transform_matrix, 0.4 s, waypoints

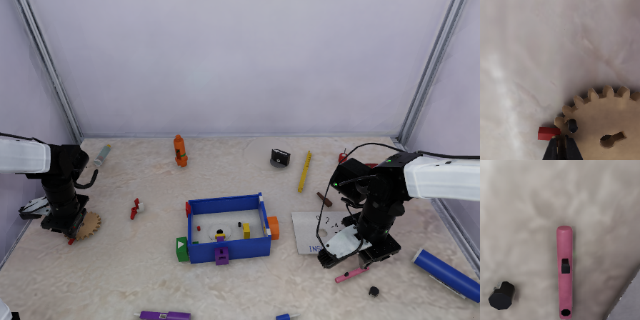R 213 -246 70, 0 0 -100, 93 37 0, 31. L 317 430 25, 2 18 -98, 100 -8 0, 5. Camera -169 10 665, 77 0 -64, 0 -100 0
right matrix: -0.372 0.928 -0.001 0.213 0.928 0.372 -0.001 -0.246 0.000 -0.001 -1.000 0.070; gripper: 0.031
left matrix: 0.074 0.997 0.016 0.317 0.981 -0.076 0.178 0.430 0.179 0.003 -0.984 0.025; gripper: 0.005

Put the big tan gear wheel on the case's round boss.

right matrix: -0.370 0.929 -0.001 0.213 0.929 0.370 -0.002 -0.246 -0.001 -0.001 -1.000 0.070; gripper: 0.030
left matrix: 0.140 0.990 0.024 0.318 0.975 -0.142 0.171 0.418 0.173 0.000 -0.985 0.072; gripper: 0.000
